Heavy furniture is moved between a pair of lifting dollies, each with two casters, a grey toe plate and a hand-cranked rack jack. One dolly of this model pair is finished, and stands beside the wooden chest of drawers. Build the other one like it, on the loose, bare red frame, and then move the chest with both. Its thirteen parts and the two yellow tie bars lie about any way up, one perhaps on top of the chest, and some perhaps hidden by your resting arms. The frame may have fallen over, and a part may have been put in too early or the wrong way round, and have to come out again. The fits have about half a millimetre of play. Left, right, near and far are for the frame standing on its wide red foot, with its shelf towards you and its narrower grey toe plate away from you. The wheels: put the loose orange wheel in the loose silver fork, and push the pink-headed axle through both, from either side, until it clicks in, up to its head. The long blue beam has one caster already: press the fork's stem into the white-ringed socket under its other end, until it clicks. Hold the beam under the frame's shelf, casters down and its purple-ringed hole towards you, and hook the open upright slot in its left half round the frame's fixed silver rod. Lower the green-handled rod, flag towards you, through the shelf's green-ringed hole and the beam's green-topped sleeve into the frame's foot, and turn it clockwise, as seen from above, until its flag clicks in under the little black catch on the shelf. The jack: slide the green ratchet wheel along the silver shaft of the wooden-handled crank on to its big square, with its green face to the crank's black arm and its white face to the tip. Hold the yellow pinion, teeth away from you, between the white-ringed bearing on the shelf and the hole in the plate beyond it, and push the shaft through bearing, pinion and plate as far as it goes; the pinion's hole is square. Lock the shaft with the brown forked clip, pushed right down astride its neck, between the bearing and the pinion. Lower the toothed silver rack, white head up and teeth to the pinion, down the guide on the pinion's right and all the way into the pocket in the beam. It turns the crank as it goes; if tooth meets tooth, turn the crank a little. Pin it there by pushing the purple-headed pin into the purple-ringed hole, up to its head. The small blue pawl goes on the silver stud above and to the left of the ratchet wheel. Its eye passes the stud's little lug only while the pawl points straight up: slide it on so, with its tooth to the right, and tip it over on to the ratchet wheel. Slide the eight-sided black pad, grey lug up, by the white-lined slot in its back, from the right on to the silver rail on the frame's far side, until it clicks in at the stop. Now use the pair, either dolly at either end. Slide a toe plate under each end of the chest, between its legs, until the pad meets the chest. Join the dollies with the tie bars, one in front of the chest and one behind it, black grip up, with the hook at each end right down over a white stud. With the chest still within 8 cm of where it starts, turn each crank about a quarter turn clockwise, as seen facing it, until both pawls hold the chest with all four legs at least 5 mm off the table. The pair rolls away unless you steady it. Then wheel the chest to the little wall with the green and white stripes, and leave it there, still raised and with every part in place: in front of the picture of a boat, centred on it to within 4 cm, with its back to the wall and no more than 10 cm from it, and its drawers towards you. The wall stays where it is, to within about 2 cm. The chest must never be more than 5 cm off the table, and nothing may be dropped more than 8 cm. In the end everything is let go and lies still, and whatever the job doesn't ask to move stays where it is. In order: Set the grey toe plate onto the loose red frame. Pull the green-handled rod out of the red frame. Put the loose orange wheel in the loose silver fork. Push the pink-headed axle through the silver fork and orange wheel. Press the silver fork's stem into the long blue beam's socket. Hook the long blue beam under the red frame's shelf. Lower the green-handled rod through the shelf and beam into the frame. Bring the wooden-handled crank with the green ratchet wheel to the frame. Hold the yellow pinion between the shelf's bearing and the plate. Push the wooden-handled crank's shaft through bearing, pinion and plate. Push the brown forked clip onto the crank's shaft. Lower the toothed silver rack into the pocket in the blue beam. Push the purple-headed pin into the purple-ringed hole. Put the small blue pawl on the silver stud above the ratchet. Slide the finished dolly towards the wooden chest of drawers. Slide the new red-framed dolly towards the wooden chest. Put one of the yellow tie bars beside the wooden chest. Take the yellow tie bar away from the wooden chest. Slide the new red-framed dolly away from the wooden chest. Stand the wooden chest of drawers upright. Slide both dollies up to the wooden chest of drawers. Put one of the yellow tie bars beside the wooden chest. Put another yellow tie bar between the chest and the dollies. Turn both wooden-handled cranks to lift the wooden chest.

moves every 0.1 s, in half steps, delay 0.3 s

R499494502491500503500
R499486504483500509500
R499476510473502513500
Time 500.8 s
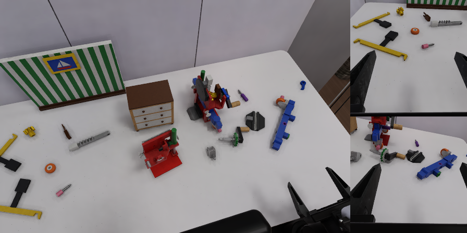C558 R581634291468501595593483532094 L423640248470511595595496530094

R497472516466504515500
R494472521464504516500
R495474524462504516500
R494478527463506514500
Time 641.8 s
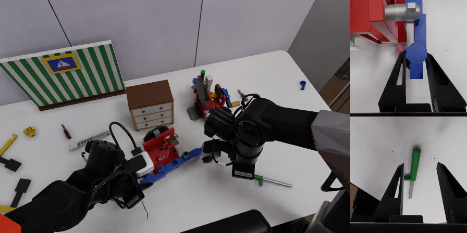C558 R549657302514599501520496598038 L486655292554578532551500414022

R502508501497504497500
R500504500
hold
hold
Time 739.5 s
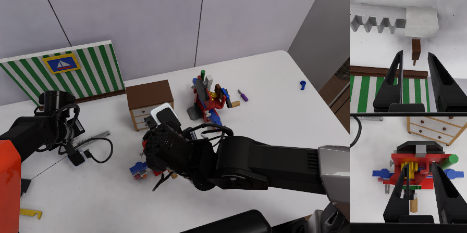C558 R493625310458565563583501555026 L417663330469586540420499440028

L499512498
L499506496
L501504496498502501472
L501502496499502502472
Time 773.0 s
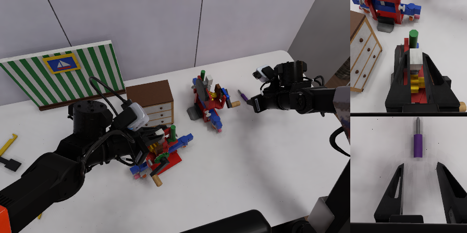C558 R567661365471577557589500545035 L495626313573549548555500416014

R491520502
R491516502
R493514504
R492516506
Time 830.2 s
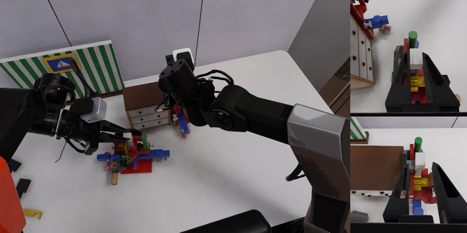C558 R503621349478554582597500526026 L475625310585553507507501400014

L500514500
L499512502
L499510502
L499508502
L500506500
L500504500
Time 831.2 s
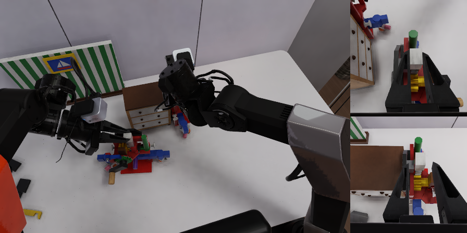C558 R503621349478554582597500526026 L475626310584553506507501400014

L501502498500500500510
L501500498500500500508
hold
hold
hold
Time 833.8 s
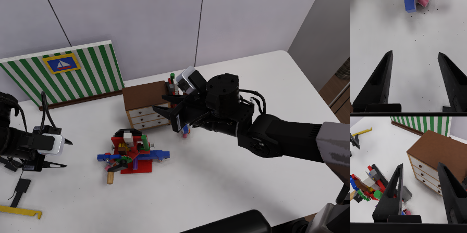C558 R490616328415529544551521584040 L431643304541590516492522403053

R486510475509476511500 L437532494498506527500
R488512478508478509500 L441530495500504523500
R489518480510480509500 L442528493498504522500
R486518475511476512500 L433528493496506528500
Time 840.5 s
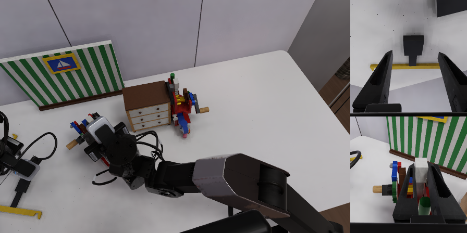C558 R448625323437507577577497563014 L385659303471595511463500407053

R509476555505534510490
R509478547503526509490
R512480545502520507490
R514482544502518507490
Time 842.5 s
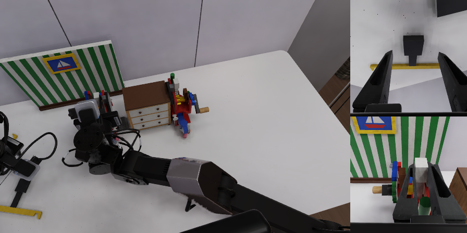C558 R450626341476502597597499524014 L385659303471595511463500407053

R501490496
R501490496
R499490498
R499492498
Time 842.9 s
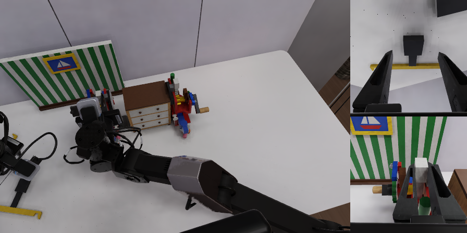C558 R450626341476502597597498524014 L385659303471595511463500407053

R499492498
R499492498
R499494498
R499498496
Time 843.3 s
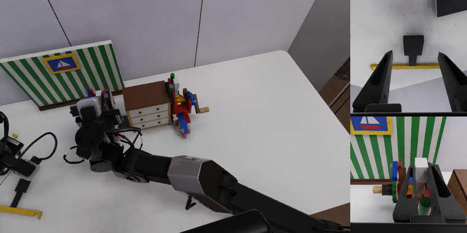C558 R450626342477502597597498523014 L385659303471595511463500407053

R498504491
R507504498502502501490
R515502505
R525502507
R527502506
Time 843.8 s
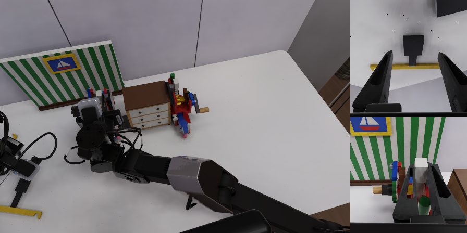C558 R451626341477501597597499523014 L385659304471595511463500407053

R522500509
R520500510
R518502510
R518502510
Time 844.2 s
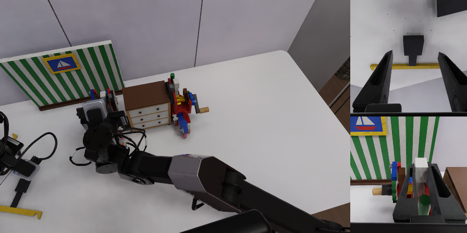C558 R454626341477501597597499523014 L385659304471595511463500407053

R512502508
R514502508
R516502509
R514502508
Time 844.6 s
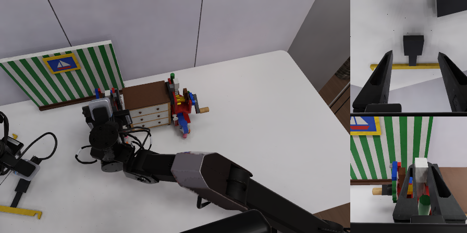C558 R457626342477501597597499523014 L385659304471595511463500407053

R508502507
R505502506
R503502505
R503502505
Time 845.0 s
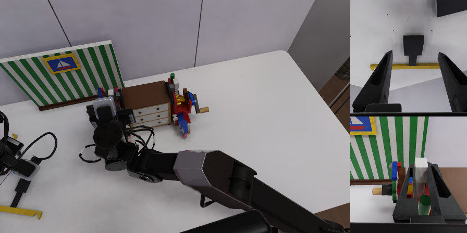C558 R459626343477501597597499523014 L385659304471595511463500407053

R503502505
R503500503
R503502503
R503502503
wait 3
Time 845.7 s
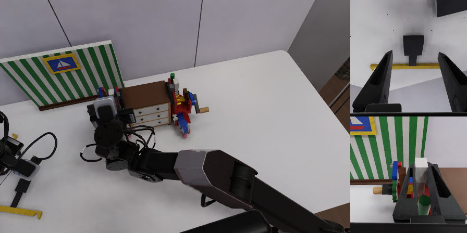C558 R459626343477501597597499523014 L385659304471595511463500407053

R501502496
R501502490
R501502490
R499508489
R498514491
R496516493
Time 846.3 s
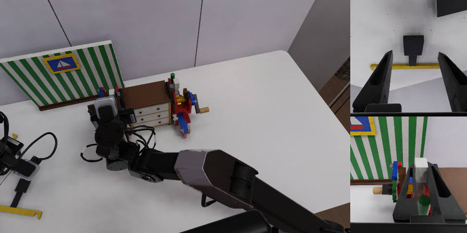C558 R459626343477501597597499523014 L385659303471595511463500407053

R496514493
R496514493
R496514493
R496514493
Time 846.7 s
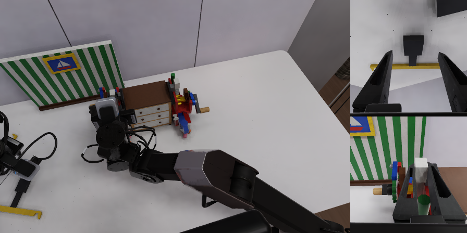C558 R460626342477500597597500523014 L385659303471595511463500407053

R496514493
R496514493
R495514494
R497512497
R496510499
R496510499
R498512499
R498508499
R499504498
hold
R498502499498500499514
R498502499498500499514
R498502499501498498512
R496498499
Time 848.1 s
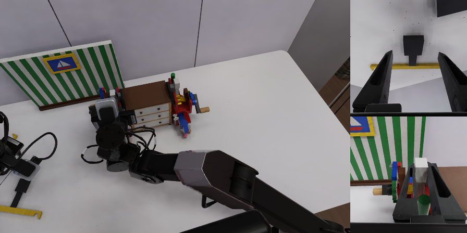C558 R460626342478500598598500522015 L385659304471595511463500407053

hold
hold
hold
R505498485 L493518502500498500493
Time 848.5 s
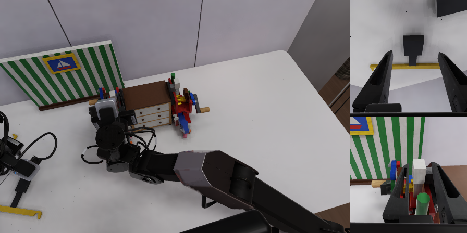C558 R460626342478500598598499522027 L385659304471595511463500407053

R510494467499500502500 L487538502502496501493
R511496443 L487546500500498500495
R513494429 L490544497
R516496438502494492518 L494524500
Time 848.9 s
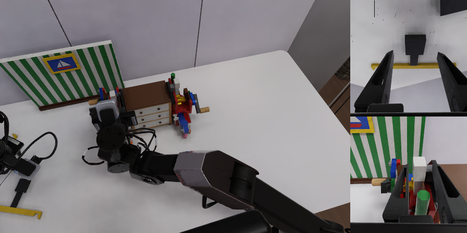C558 R461627340478501598598499522027 L384661305470595513463501407047

R522498454503488482518 L497512497
R530500482505484475511 L497504497498500499460
R535500502507484471500 L497502497500500500460
R541500510507484471500 L499502498500500500467
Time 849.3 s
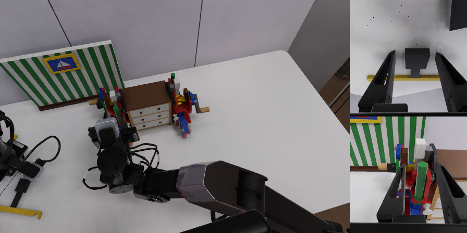C558 R463628328474501597596493526044 L383667305470595512463500407046

R546500514507486469500 L499502498500500500473
R552500509507486469500 L499502498498500499473
R554500508507484469500 L499502498498500499473
R560500507507486469500
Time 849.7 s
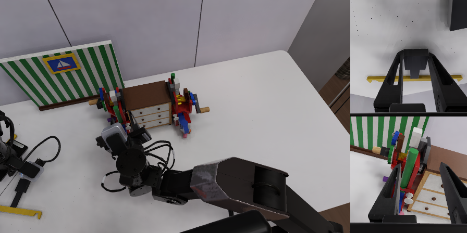C558 R468630328462505593588470537045 L383667305470595512463500407028

R564500509507486469500
R567502505507486469500
R573502507507488469500
R577504508507488469500
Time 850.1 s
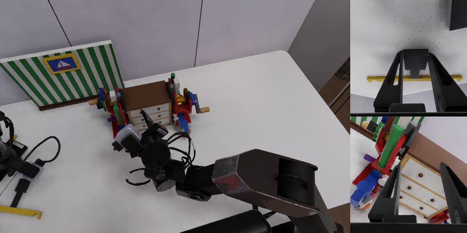C558 R478632329453511588573449545045 L383667305470595512463500407028

R581504509507488469500
R583506510507488469500
R583506508507490469500
R557500506506494481500
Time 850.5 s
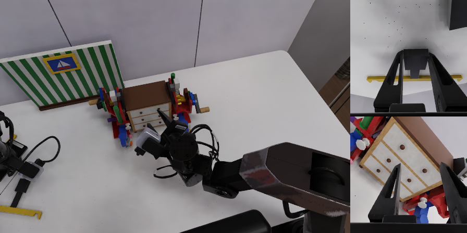C558 R491635330448519583553431549045 L383667305470595512463500407028

R557502506506494481500
R565508507507490475500
R558508509504496480500
R558504509504494480500
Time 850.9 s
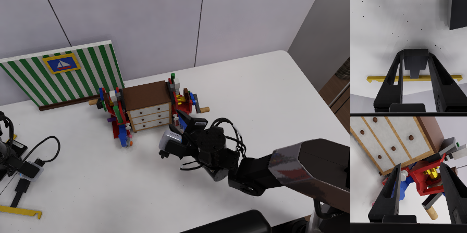C558 R502636330445524580536421549045 L383667305470595512463500407028

R564508509506490473500
R559508511506496481500
R552504509505494485500
R549508510506490481500
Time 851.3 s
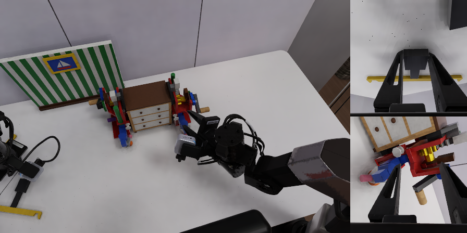C558 R514639332445532577517414548045 L383667305470595512463500407028

R554508514504494480500
R535502508503498488500
R527500506502498492500
R525504505503494490500
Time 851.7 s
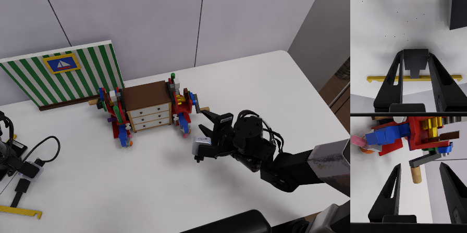C558 R523641334445537575503412547045 L383667305470595512463500407028

R529504509503496490500
R523502507502496492500
R519502506502496494500
R519502506502498494500
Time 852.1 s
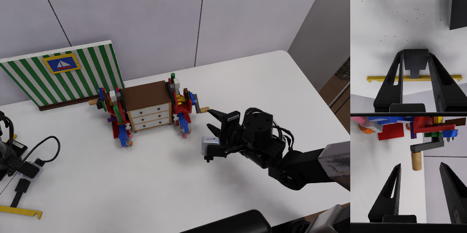C558 R527642335445539574496411545045 L383667305470595512463500407028

R519502506502498494500
R518502503502498494500
R513500504
R508500502
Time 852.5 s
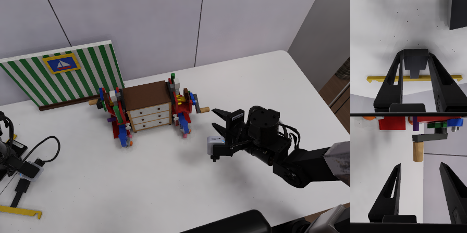C558 R530643336444541572491411544045 L383667305470595512463500407028

R504500501
R504500501
hold
hold
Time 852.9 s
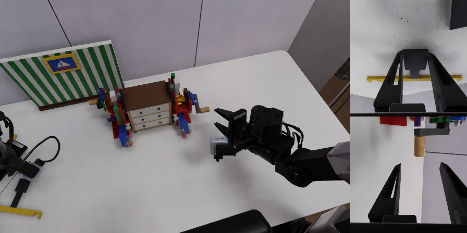C558 R531643336445542572489411544045 L383667305470595512463500407028

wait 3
L502476501502498501490
L505454504
L525450520514488496490
L539450543529478494490
L552456551534476491490
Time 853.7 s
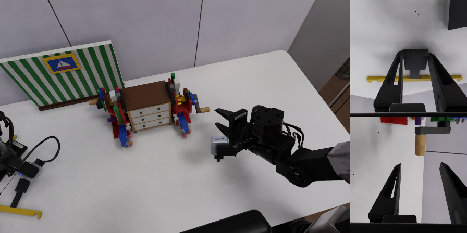C558 R532643336445542572489411544045 L383666304471595509464498407028

L551456553536476492490
L548452556536476492490
L548446556536478490490
L528458538525488495490
